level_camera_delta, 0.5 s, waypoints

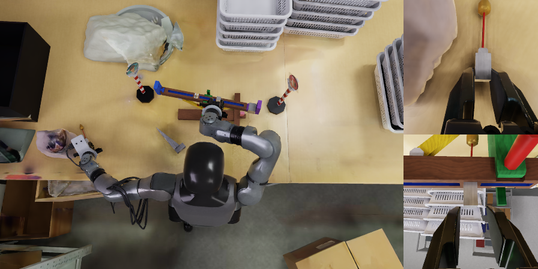R 54 1059 358, 19 69 70, -97 5 22, 25. L -487 1325 249, -32 72 62, 89 -1 46, 15. Camera 1340, 0 98 22, 100 0 0

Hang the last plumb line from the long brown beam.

R496483501489505524501 L512470518502515509485
